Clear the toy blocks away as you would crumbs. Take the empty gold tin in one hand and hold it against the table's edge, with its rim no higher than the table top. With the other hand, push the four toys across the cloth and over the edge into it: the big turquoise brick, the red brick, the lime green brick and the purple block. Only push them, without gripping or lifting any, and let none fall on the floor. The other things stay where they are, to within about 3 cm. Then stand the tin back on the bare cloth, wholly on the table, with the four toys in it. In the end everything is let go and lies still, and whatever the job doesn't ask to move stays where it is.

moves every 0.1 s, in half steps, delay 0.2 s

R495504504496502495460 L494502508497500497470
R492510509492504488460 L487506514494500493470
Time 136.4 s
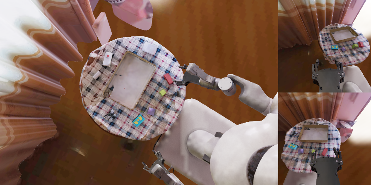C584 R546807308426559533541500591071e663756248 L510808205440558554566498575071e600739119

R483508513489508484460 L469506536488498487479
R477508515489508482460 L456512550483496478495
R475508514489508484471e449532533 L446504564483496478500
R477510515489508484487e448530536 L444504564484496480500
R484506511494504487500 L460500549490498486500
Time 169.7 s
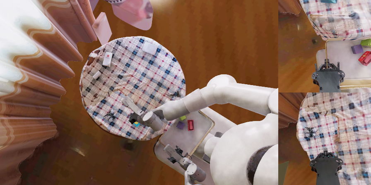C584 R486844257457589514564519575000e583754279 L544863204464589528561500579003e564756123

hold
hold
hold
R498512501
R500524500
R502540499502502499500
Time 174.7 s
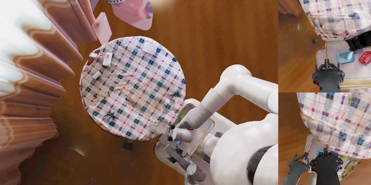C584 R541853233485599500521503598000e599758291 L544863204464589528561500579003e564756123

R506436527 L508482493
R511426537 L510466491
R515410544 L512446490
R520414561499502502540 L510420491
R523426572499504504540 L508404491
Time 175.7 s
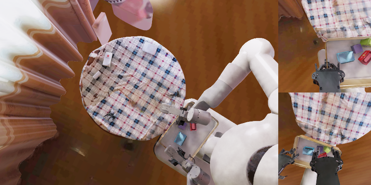C584 R551824258480598503527502596066e615743315 L541840207464589527562501579003e561750117

R520488563504508505500 L440502551
R513492538 L459500533
R514492540501504504500 L459500533
R518488547500506506500e538460522 L453504539
R525488566504510505500 L438500551
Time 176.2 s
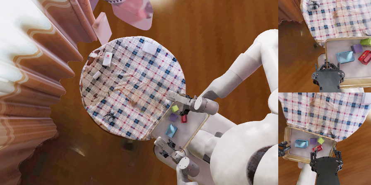C584 R556822270477597506532501595070e625735321 L530840216464589527562501579003e559756124

R514492540503504503500 L459500533
R513492538501504504500 L461500532
R516490547502506506500 L453504541
R523490564504508507500 L436500554
R513492538501504504500 L458498533e495516533
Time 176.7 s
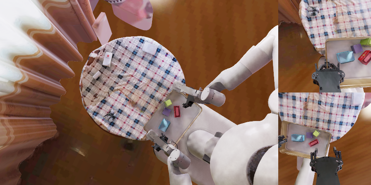C584 R561819283474596510538501593070e634727325 L519841226464589527562501579003e555761132

R511496524502504501500 L461500532e497514532
R505494517 L457504537
R507496523501504502500 L440500551502498501497
R504496513 L458498533
R499498504 L461500532
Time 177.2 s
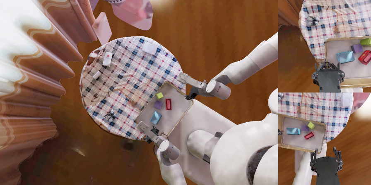C584 R564818291472595513541500591070e640722326 L507841236463589528561501579003e551765143

L455504538
L442500550
L461498532
L468500528
L468504528
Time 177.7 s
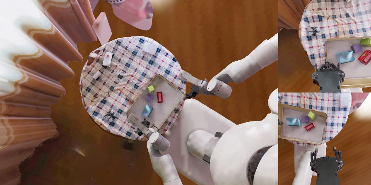C584 R564818291472595513541500591070e641721326 L496841245462588528561501579003e545767153

L468500528
L477506521
L484512517
L491508511
L496512509
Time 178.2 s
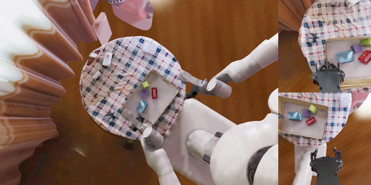C584 R564818291472595513541500591070e641721326 L490843250463588528561500580003e542767159

L498516507
L500516506
L502510506
L503510503
L503512503
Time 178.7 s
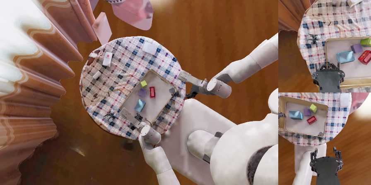C584 R564818291472595513541500591070e641721326 L488846251463589528561500580003e540766161

L503516503
L503512503
L502506501
L504502501
L504502501
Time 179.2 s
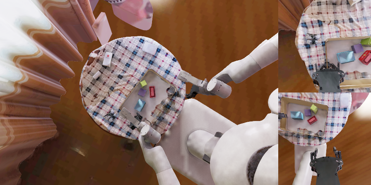C584 R564818291472595513541500591070e641721326 L488848251463588528561500580003e540766162

L504502501
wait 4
L500502500500500500526
L499502498500500500526
L499502498500500500520
hold
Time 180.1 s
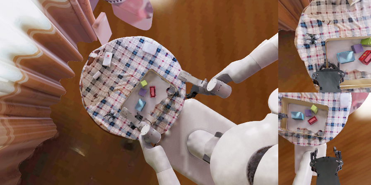C584 R564818291472595513541500591070e641721326 L489848252463588529561500579024e540766162

hold
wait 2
L503486495500500500508
L505474494500500500508
L509440489500498500540
L509414481500498500536
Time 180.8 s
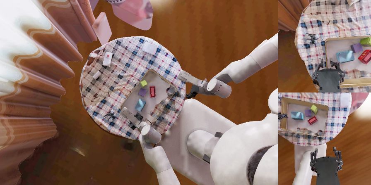C584 R564818291471595513541500591070e641721326 L490846251463589529562500579034e541766160

L500408465502500501525
L489414447502498501507
L486440450
L489460470
L496482485
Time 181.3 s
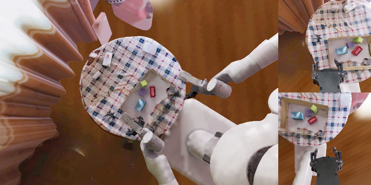C584 R564818291471595513541500591070e641721326 L490827243463588529561500579070e543766152

L496492493
L497498497
L495498497
L495498497
L495498497
hold
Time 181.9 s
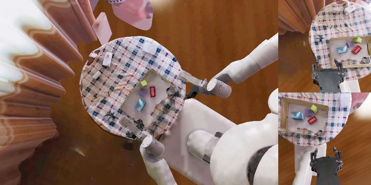C584 R564818291471595513541500591070e641721326 L490825241463588529561500579070e544765149

hold
hold
hold
hold
hold
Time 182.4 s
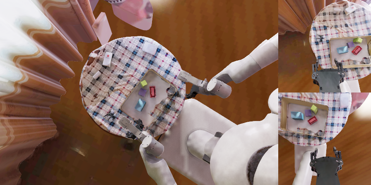C584 R564818291471595513541500591070e641721326 L490824241463588528561500579070e544765149

hold
hold
hold
hold
hold
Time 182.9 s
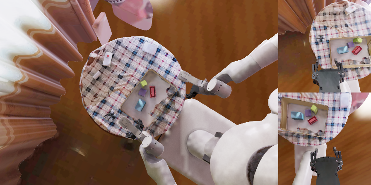C584 R564818291471595513541500591070e641721326 L490824241463588528561500579070e544765149

hold
hold
hold
hold
hold
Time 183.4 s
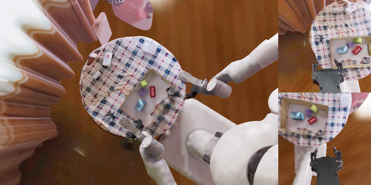C584 R564818291471595513541500591070e641721326 L490824241463588528561500579070e544765149

done
